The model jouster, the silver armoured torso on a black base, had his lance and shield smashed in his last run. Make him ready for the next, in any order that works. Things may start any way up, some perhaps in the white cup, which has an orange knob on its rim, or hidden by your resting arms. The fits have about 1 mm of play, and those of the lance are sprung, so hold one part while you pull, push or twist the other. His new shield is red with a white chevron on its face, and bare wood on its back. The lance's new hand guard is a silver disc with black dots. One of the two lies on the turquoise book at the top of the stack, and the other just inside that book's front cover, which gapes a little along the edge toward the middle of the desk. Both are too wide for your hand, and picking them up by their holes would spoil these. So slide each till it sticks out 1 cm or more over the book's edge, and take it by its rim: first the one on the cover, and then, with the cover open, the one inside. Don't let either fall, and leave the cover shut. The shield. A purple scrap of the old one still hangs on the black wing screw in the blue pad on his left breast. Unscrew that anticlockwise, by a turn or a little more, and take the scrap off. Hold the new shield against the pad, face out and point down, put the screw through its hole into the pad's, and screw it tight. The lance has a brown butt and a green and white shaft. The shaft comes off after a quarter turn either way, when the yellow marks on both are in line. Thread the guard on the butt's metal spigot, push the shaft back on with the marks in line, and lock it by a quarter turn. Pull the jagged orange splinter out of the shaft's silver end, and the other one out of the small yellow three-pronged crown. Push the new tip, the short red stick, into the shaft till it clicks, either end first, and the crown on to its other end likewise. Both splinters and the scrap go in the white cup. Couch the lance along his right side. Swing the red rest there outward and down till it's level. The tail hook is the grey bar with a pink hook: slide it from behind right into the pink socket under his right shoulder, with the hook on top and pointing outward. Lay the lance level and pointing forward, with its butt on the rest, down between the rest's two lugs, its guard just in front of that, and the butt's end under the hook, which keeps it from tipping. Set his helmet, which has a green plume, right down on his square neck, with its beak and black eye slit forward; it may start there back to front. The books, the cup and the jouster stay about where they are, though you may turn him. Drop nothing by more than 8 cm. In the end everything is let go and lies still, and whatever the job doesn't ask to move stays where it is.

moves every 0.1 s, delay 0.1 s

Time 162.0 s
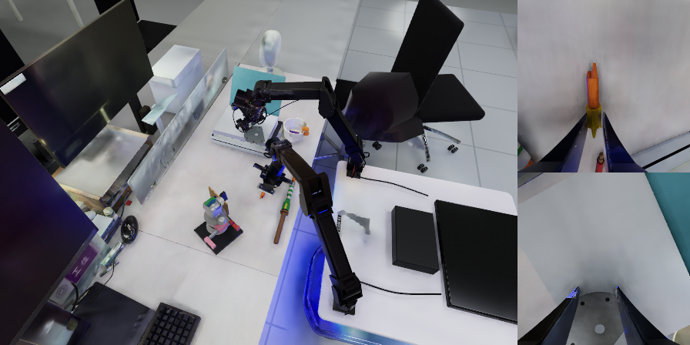C551 R486734499477594523573501569051 L506756433470595496410473533020

R499492501
R498491504
R499488503
R500488502
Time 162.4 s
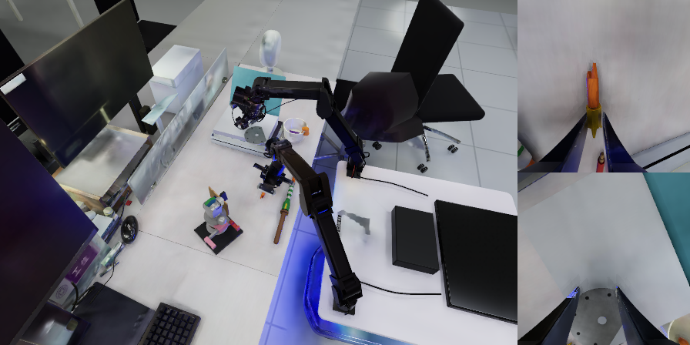C551 R485731498477595521572502569051 L506756433471596496410473533020

R501490500
R501493499
R501494499
R500494500
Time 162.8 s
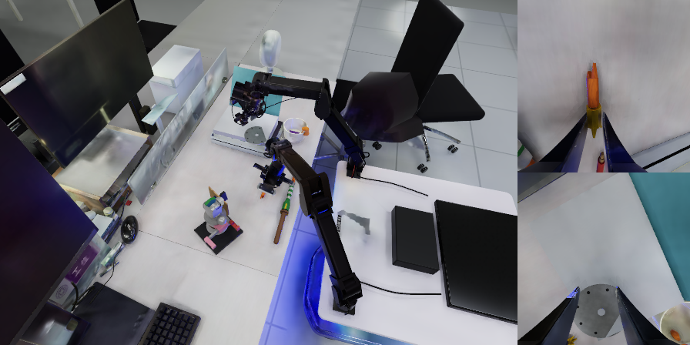C551 R485726499478595521572502569051 L506756433471596496410474533020

R500494499
R500497499
R501497499
R500497500
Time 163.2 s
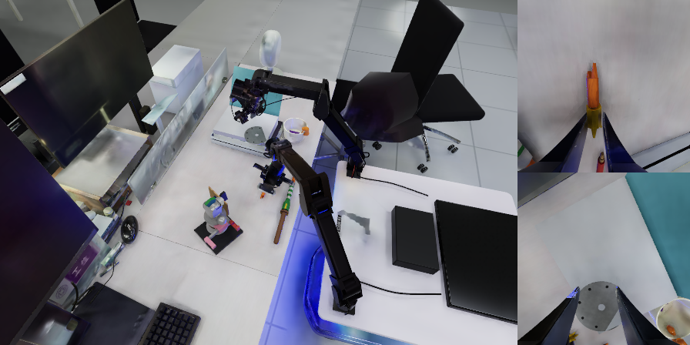C551 R485723499478595521572501569051 L506756433471596496409474533020

R500498500
hold
R500502499
R499502499
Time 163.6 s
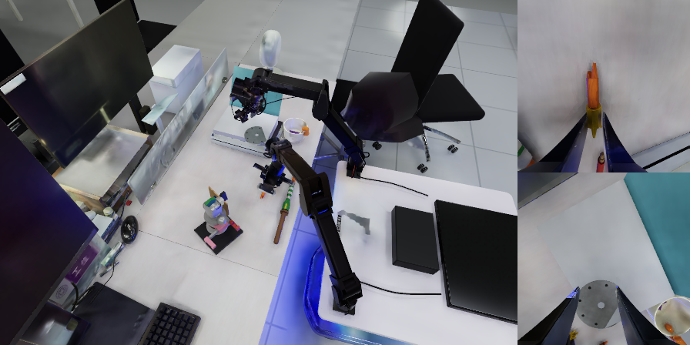C551 R485722499478595521573501569051 L506756433471596496409474533020

R499502499
hold
hold
hold
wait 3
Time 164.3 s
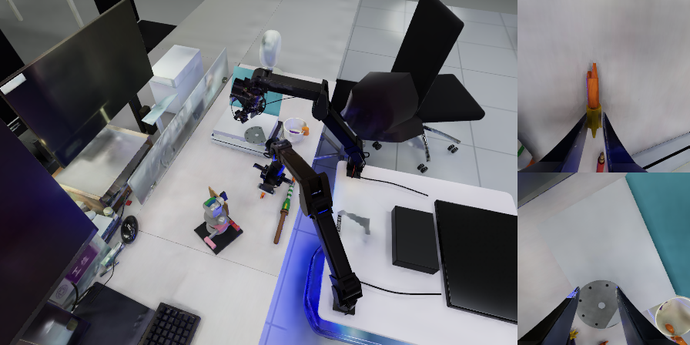C551 R485722499478595521572502569051 L506756433471596496409474533020

hold
hold
R502501502500505500500 L500492500
R503502503501509500500 L500486500
R503503504501510500500 L500485499
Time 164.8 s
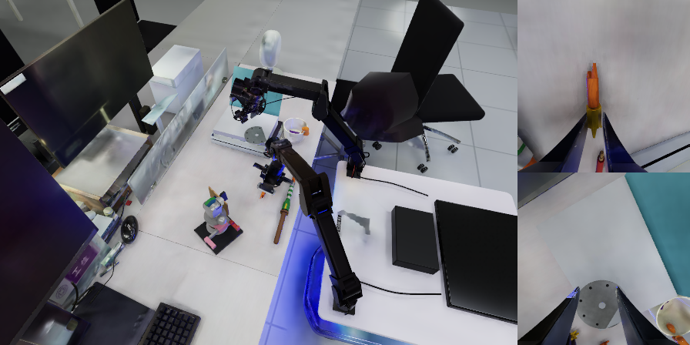C551 R485722499478595521574502567051 L506754433471596497410474533020

R503503504501509499500 L500488499
R503503503501507499500 L500489499
R503502502501506499500 L500490499
R502501502501506500500 L501493499
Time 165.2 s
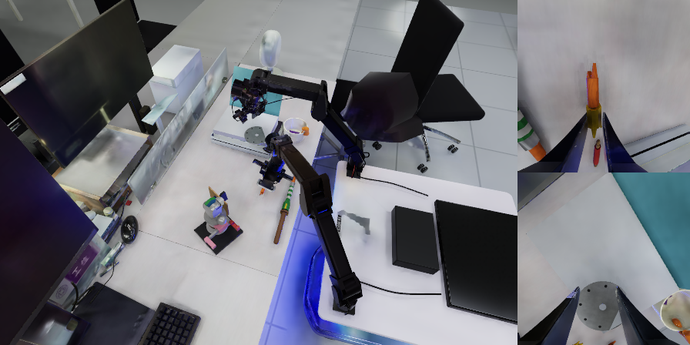C551 R486723500481596523580502560051 L506749434471596497410473533020

R502501502501505500500 L501495499
R502501502502505499500 L501495499
R502502503502505499500 L501493500
R502502502501504499500 L500494500
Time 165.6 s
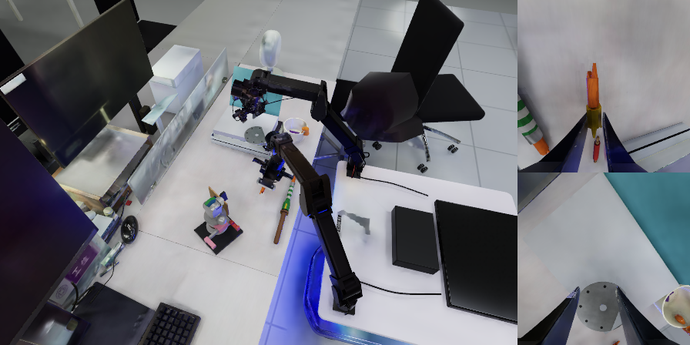C551 R487724501482595524584502555051 L506747433471596497410474533020

L501498500
hold
hold
hold
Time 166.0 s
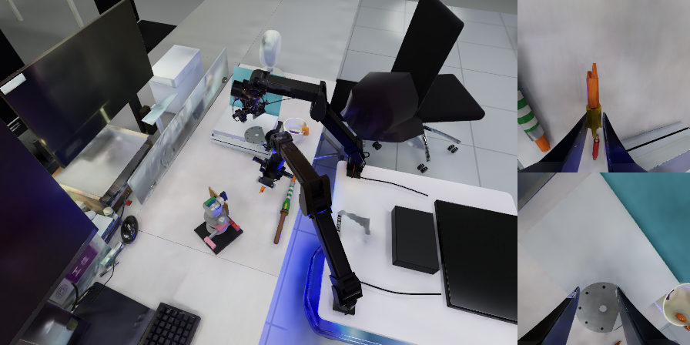C551 R487724501483596524585502553051 L506746433471596496410474534020

hold
hold
hold
hold
hold
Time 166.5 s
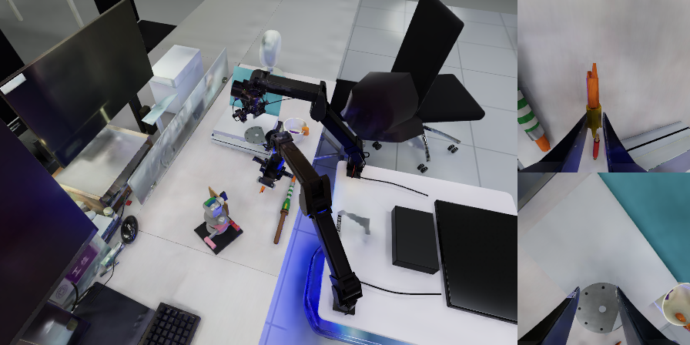C551 R487724501484595525585501552051 L506746433471596496410474534020

hold
R498508504
R495517507
R494518507501500501500
R494515507
R496510505
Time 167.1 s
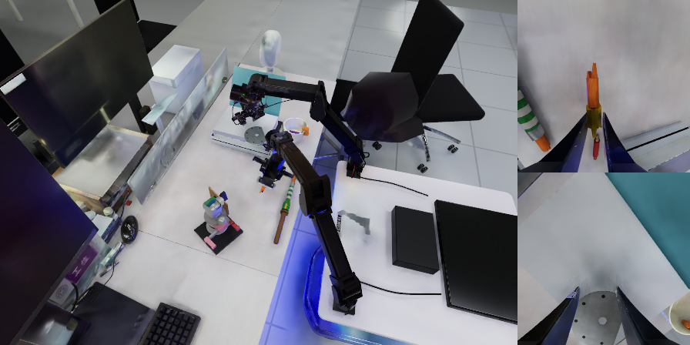C551 R486730502485596525586500552051 L506746433471596496410474534020

R497507503
R498506503
R497505502
R499504497
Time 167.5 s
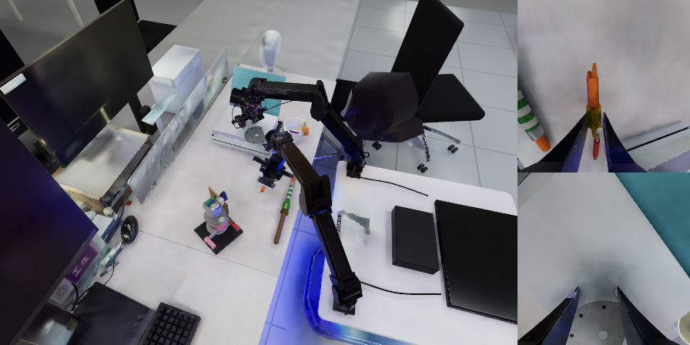C551 R486734503484595526586500552051 L506746433471596496410474534020

R501503492
R503503487
R505503484
R505504483497500499500
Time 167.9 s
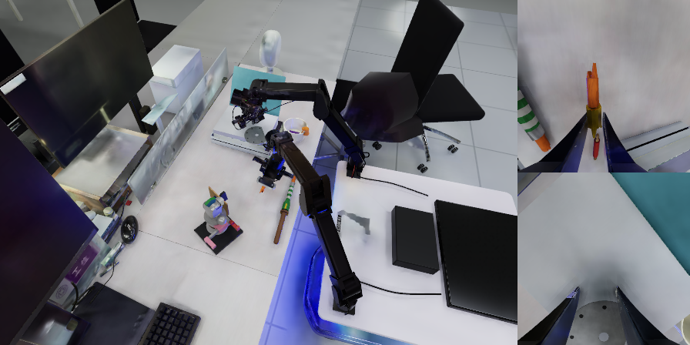C551 R486734502482594528586501551051 L506746433471596496410474534020

R505504484497500499500
R503500492497499499500
R501495496496499498500
R500491500497499499500
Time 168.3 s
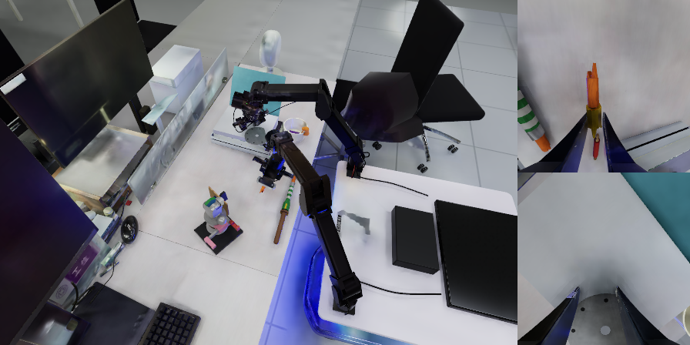C551 R487733499483594528586500551051 L506746433471596496410474534020

R500490503
R500487503
R501484502
R502483500
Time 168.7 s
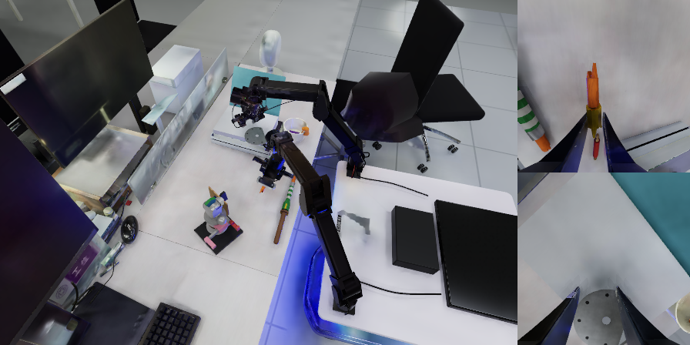C551 R486729500483595527586501551051 L506746433471596496410474534020

R502483499
R502488499
R503493499
R502498499
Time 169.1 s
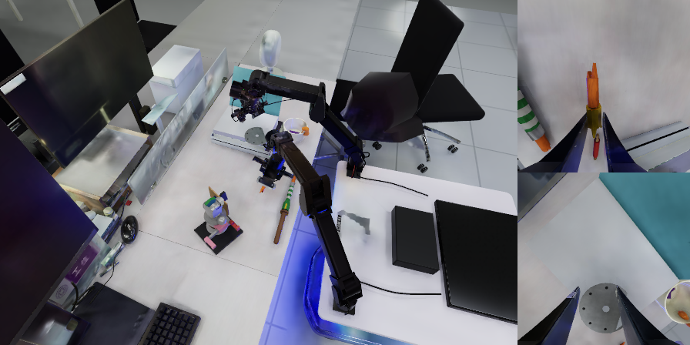C551 R486722500483595527586501551051 L506746433471596496410474534020

hold
hold
hold
hold
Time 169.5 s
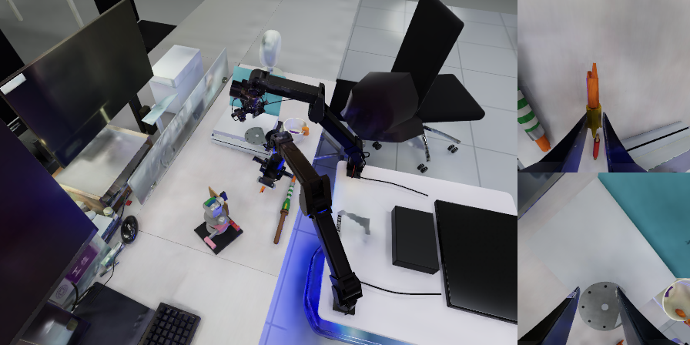C551 R486722500483595527586501551051 L506746433471596496410474534020

hold
hold
hold
hold
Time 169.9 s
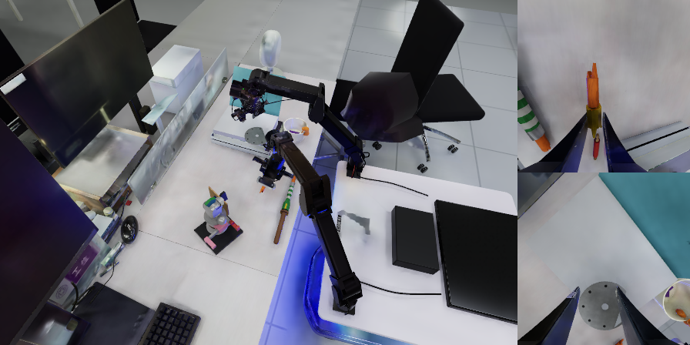C551 R486722500483595526586501551051 L506746433471596496410474534020

R507498492501498503500 L500497499504496493490
R513496484503496506500 L500494499508493486490
R516488473506492514500 L501491499512489478490
R516484464508489519500 L500488497514487474490
R519486459508488522500 L503487498515486471490
